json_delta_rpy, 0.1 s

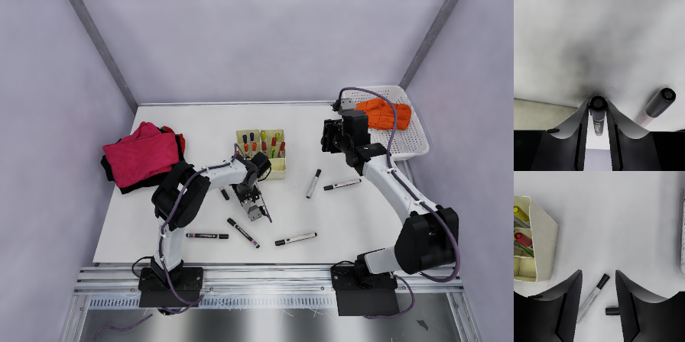R 404 -210 206, 81 16 -57, 16 -99 -6, 34. L 328 96 15, 15 9 -99, -48 88 1, 18. Camera -160 16 970, 51 1 -86, 0 -100 -2

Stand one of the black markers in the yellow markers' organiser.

{"right": {"position": {"x": 1.0, "y": 0.3, "z": -16.0}, "rotation": {"roll": 0.7, "pitch": 6.9, "yaw": -2.8}, "grip": 0.48}, "left": {"position": {"x": -5.0, "y": 0.2, "z": 12.5}, "rotation": {"roll": -1.1, "pitch": 0.3, "yaw": 1.2}, "grip": 0.00}}
